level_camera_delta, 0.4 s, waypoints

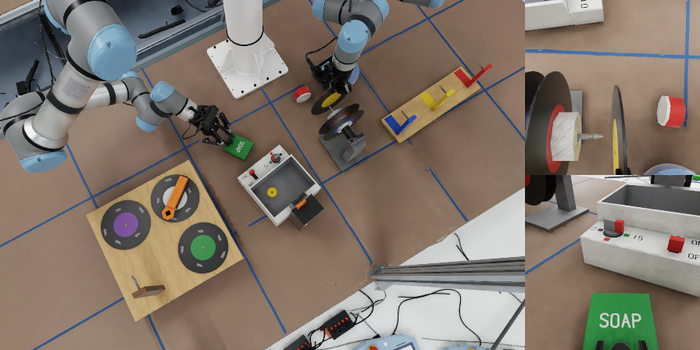R -133 1395 510, 68 64 -35, -46 0 -89, 34. L 246 1217 632, 1 100 -1, -52 2 85, 3. Camera 1445, 0 97 26, 100 0 0

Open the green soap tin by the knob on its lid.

R501501500500500500466 L644479565504497496497
